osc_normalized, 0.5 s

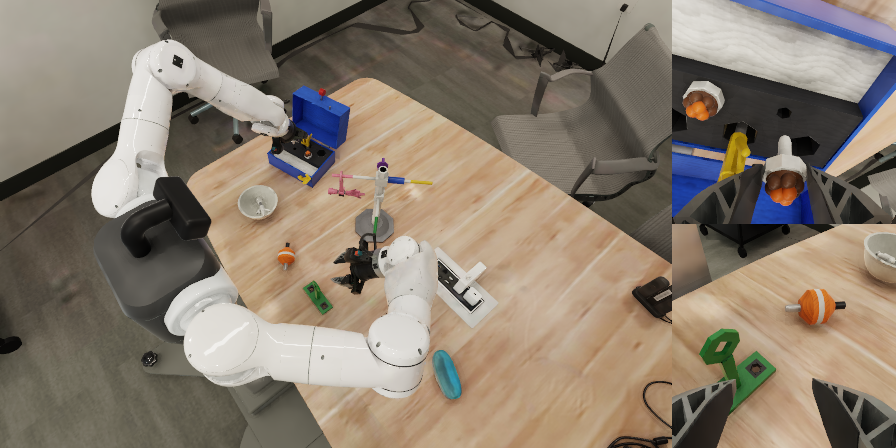R 321 -85 120, -48 57 -66, 73 68 6, 50. L 508 409 116, 41 29 -86, -58 81 0, 26. Camera 44 -447 1146, 31 41 -86, 79 -61 0

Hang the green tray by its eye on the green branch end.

[-0.008, -0.040, -0.029, -0.035, 0.036, 0.245, -0.22, 0.000, 0.000, 0.000, 0.000, 0.000, 0.000, 0.53]
